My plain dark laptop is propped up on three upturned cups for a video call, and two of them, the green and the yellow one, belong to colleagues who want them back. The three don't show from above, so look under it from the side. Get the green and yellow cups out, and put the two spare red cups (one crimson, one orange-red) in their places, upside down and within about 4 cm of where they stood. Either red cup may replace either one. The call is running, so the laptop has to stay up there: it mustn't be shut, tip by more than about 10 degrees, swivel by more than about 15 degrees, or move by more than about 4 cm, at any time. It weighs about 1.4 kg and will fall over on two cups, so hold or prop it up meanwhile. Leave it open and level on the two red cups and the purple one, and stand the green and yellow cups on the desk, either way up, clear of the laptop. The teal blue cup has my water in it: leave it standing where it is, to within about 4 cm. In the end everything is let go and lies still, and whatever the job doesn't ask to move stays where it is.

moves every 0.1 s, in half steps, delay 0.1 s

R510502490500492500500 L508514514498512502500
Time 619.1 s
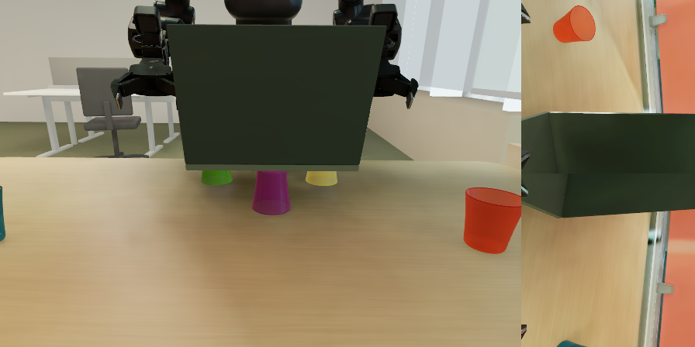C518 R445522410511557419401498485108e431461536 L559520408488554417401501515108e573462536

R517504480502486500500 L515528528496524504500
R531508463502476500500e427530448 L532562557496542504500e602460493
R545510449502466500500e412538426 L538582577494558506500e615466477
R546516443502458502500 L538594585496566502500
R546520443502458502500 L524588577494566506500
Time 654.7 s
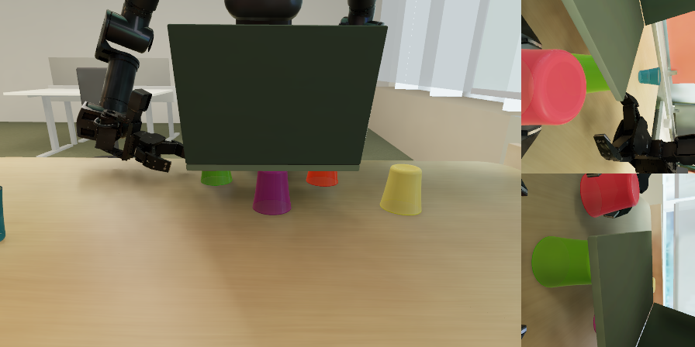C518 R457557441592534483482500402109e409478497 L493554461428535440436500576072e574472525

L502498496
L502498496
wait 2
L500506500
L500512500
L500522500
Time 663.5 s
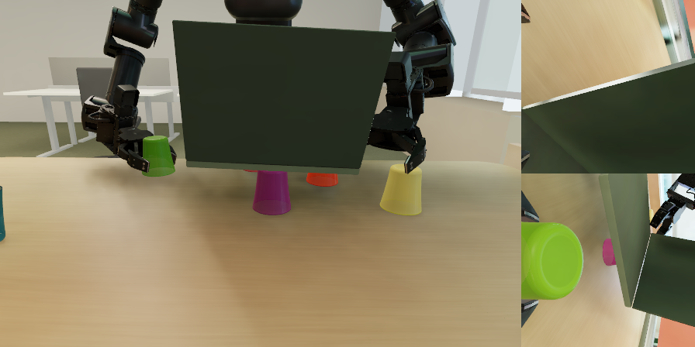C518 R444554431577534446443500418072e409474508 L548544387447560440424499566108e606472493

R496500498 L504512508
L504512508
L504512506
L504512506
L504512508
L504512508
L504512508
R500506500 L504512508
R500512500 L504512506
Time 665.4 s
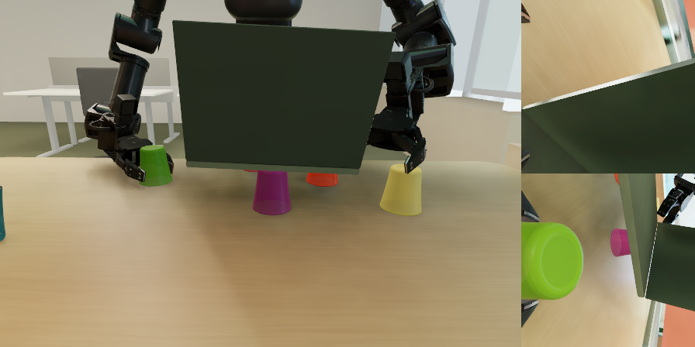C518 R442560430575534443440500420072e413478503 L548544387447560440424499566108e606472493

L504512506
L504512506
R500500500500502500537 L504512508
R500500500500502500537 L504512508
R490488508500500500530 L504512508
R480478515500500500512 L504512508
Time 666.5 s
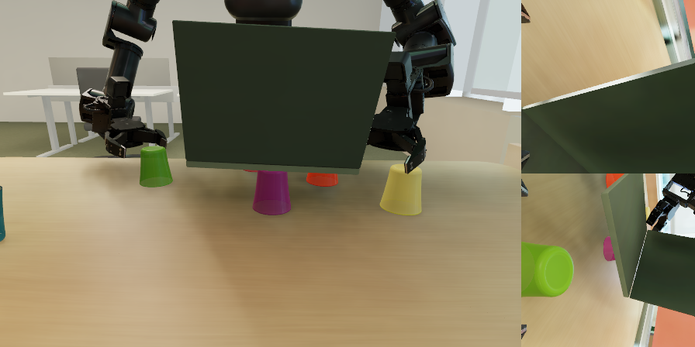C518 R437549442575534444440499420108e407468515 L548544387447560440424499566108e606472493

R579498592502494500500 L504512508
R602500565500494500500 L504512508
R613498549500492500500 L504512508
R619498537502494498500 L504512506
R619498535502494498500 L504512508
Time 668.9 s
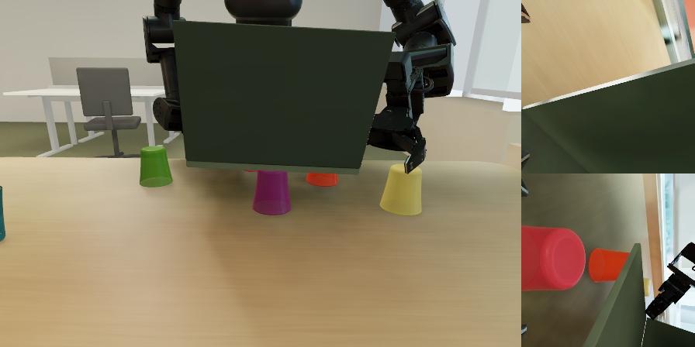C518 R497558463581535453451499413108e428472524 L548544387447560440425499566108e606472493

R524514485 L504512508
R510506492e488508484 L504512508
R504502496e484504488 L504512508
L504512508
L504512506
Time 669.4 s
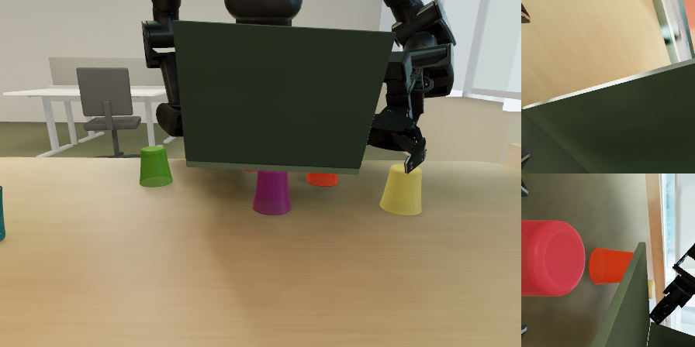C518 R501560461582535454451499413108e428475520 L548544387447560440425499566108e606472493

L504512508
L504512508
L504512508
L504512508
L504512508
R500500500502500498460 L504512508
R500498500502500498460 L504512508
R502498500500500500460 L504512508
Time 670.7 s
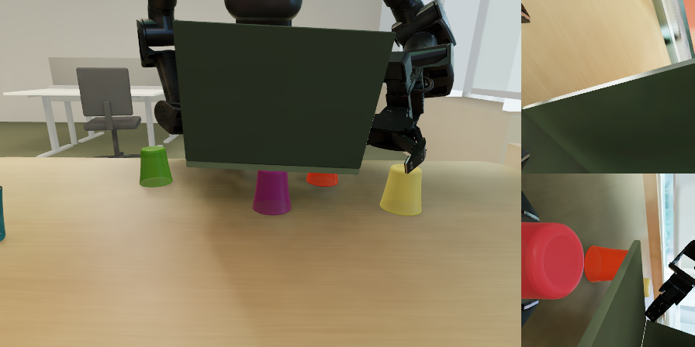C518 R500557460581534452449500414072e425473521 L548544387447560440425499566108e606472493

R396486501502544500490 L504512508
R380498493500558502490 L504512508
R384508493504558502490 L504512508
R392506487504552500490e506490514 L504512508
R424504488500538500490e498496504 L504512508
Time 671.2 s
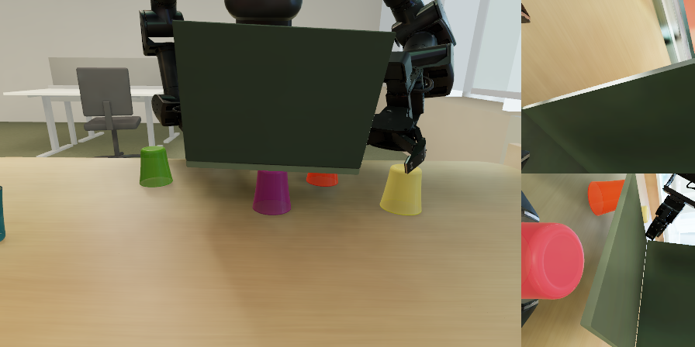C518 R474554457553534422417500444072e424467529 L548544387447560440425499566108e606472493

R456502493500522500490 L504512508
R484502496502510500490 L504512508
R496500498 L504512508
L504512508
L504512508
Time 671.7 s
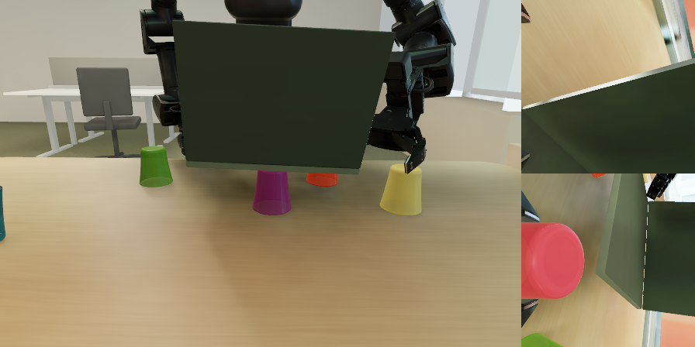C518 R466555455540535415410501457072e425466530 L548544387447560440425499566108e606472493

L504512508
L504512508
L504512508
L504512508
R502504494 L504512508
R504510488 L504512508
R511518474 L504512508
R517526466498498500490 L504512508
R525516453e497528466 L504512508
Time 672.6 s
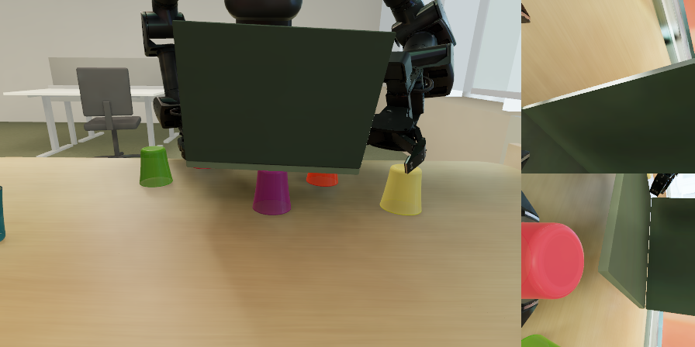C518 R466557452540535415409500458072e426468528 L548544387447560440425499566108e606472493

R527506445e491520470 L504512508
R530500443 L504512508
R530498443 L504512508
R530496443 L504512508
R528496443 L504512508
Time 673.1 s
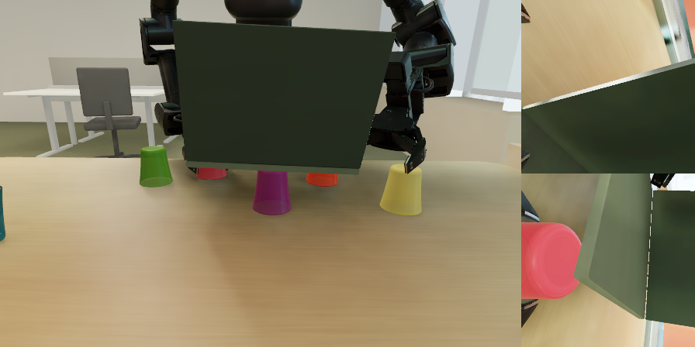C518 R472560440540535415410500457072e426473522 L548544387447560440425499566108e606472493

R521498457e491514474 L504512508
R515500474e485512476 L504512508
R510502490 L504512508
R504504498 L504512508
R500504500 L504512508
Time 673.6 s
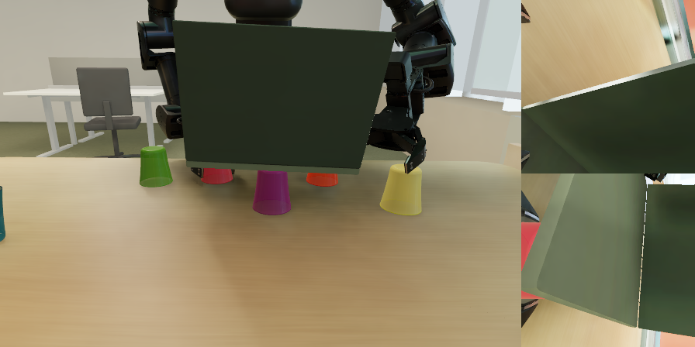C518 R476560432540534415410500457072e426476518 L548544387447560440425499566108e606472493

L504512508
L504512508
L504512508
L504512508
L504512508
L504512508
L504512508
R500500500500500500537 L504512508
R500500500500500500537 L504512508
R496500506500500500530 L504510506
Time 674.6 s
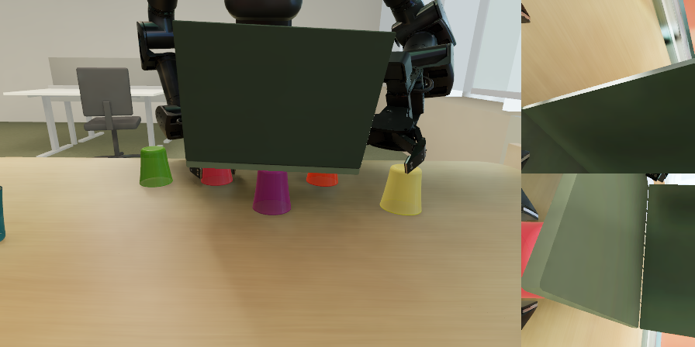C518 R476560432541534415410500457086e426476518 L548544387447560440425499566108e606472493

R494500514500500500512 L504510506
R487502528 L504508508
R483502538e480490505 L504506506
R481502545e478488507 L502504506
R483500544 L502504506
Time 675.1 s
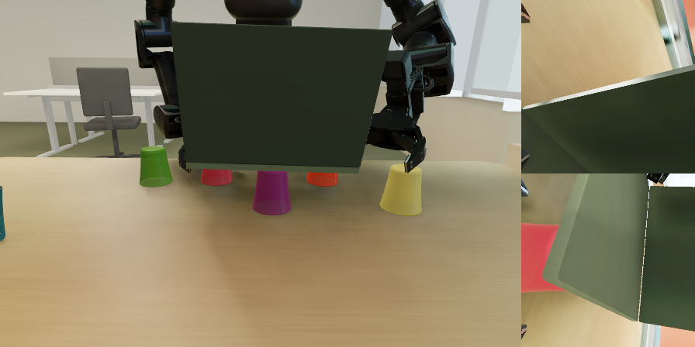C518 R473559437540534415410500457108e424475519 L548544387447560440425500566108e606472493

R483500546 L500500504
R481500545 L498496502
R481494545 L500472502
R479486547 L500446502
R479474543 L514428514
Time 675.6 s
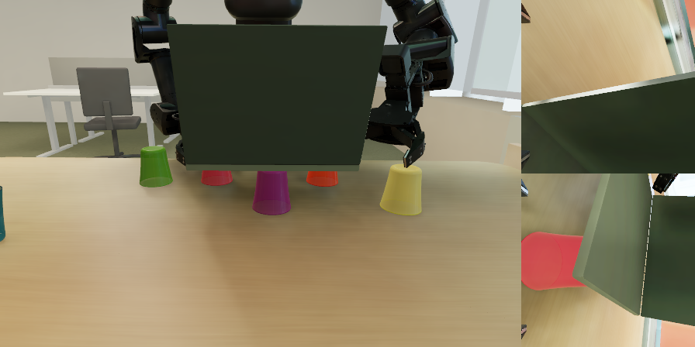C518 R469558447541534415410500457108e420471522 L548540387448561441424499565108e607471494

R481466537 L525426529
R489472526 L527450531
R492484518 L521468525
R496492508 L512488516
R496498502 L504496504
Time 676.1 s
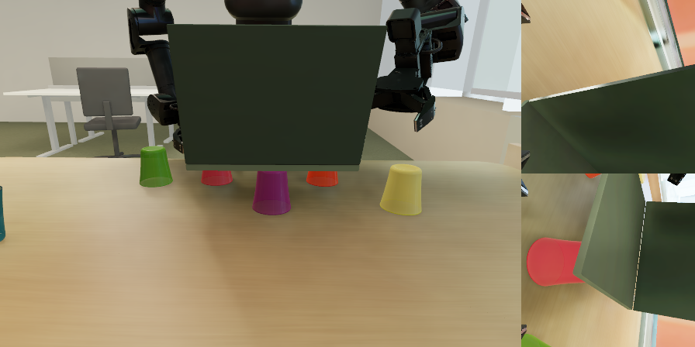C518 R466552454541534415410500457108e416465526 L552527393448561440424499565108e614462499

hold
hold
hold
hold
hold
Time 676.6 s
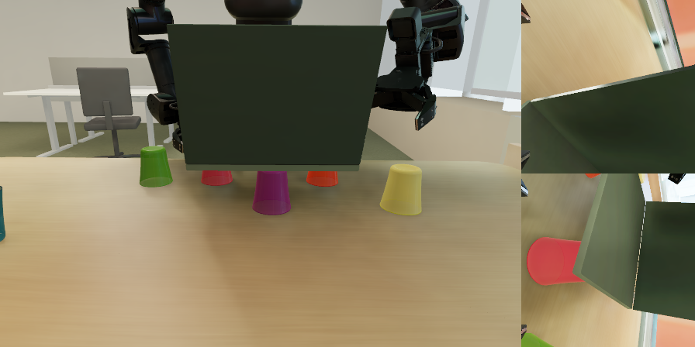C518 R466552454541534415410500457108e416465527 L553527393448561440424499565108e614462499

hold
hold
hold
hold
hold
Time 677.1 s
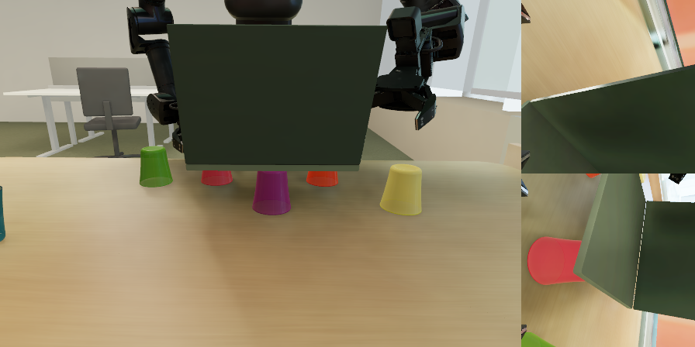C518 R466552454541534415410500457108e416465527 L553527393448561440424500565108e614462499

hold
hold
hold
hold
hold
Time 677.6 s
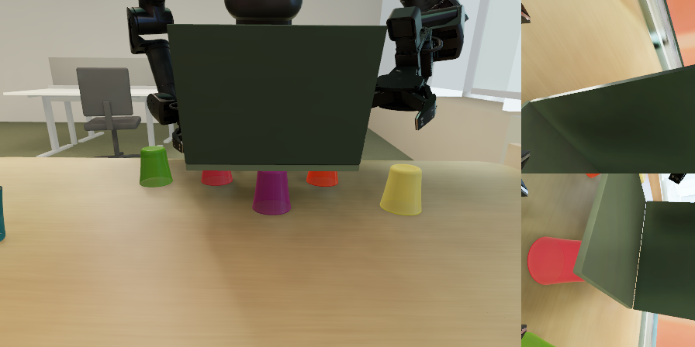C518 R466552454541534415410500457108e416465527 L553527393448561440424500565108e614462499

done
